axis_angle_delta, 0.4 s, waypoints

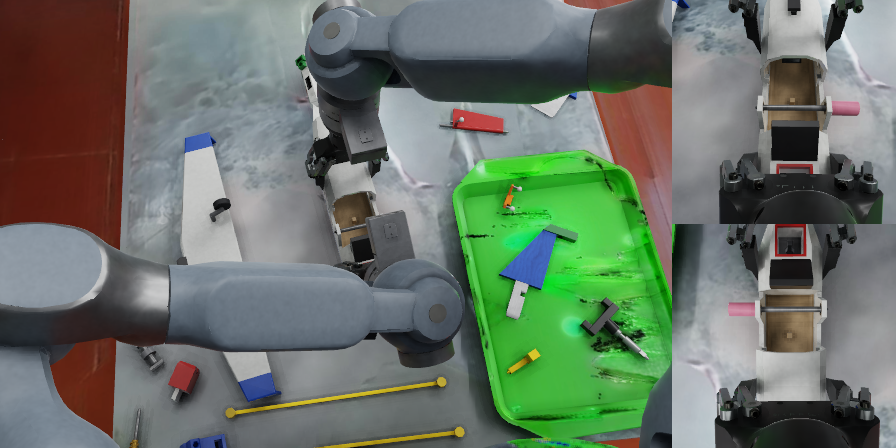R 516 -142 69, 1 0 -100, 14 99 0, 72. L 398 -125 33, 50 -7 -86, -14 -99 0, 72. Camera 113 41 900, 38 -16 -91, -38 -92 0

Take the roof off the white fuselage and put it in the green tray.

right position: 0.0 0.0 2.0; rotation: -0.85 0.25 0.46 0.2; gripper: 3.1
left position: 0.1 0.1 0.0; rotation: 0.64 0.13 0.76 0.4; gripper: 4.3
